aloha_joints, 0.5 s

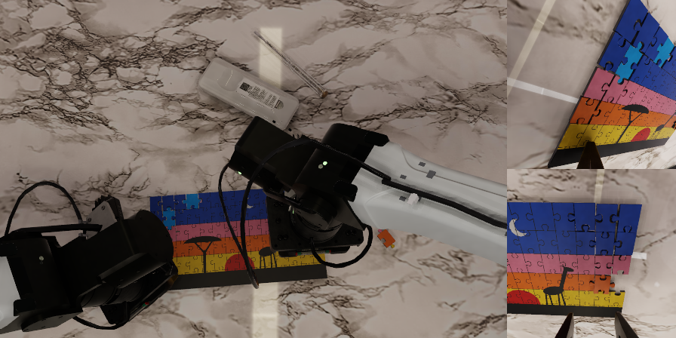R joints 60 114 82 -57 -4 53, 183 -76 44, -4 6 -100, 11 -99 -6, 33. L joints -66 93 41 -9 1 -101, 144 87 17, 20 -44 -88, 52 -71 47, 0. Camera -2 -4 859, 32 -1 -95, 2 -100 2
[-1.147, 1.619, 0.708, -0.165, 0.010, -1.755, 0.00, 1.040, 1.993, 1.432, -0.987, -0.074, 0.918, 0.35]

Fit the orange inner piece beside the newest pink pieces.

[-1.142, 1.626, 0.709, -0.190, 0.017, -1.752, 0.00, 1.039, 1.981, 1.435, -0.997, -0.011, 0.917, 0.35]
